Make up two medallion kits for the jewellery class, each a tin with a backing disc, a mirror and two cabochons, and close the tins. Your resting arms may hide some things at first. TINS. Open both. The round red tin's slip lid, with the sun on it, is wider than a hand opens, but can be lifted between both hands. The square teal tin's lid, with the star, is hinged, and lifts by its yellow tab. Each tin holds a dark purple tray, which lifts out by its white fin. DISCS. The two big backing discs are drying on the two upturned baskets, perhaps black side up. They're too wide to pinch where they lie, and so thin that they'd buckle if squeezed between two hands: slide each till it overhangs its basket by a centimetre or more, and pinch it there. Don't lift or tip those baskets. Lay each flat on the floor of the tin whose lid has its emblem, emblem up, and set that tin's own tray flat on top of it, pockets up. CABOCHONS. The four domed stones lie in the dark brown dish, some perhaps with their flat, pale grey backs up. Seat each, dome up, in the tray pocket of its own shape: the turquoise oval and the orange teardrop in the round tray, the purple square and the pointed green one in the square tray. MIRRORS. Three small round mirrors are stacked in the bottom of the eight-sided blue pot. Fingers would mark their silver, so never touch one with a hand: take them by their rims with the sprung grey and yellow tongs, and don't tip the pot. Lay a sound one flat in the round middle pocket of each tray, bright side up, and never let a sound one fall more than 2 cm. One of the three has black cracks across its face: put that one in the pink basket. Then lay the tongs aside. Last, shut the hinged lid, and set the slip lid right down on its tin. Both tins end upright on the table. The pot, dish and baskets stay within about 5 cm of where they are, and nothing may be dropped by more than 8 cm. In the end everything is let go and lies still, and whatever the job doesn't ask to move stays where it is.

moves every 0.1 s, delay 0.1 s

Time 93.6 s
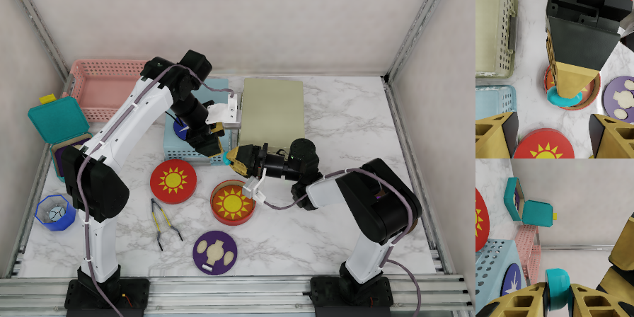C559 R496695362401500517500400501016 L497686368552584484490487401052

L490499489497500504500
L490499488497500504500
L490499488497500504500
L491499489497500503500
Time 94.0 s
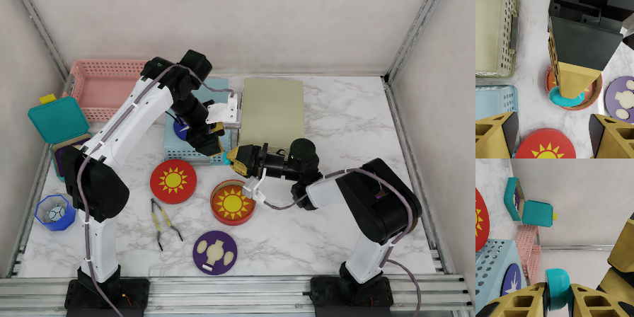C559 R496695362401500517500400501016 L496686368552584484491487401052

L492498489498500503500
L493496490498500502500
L495496492
L497497494
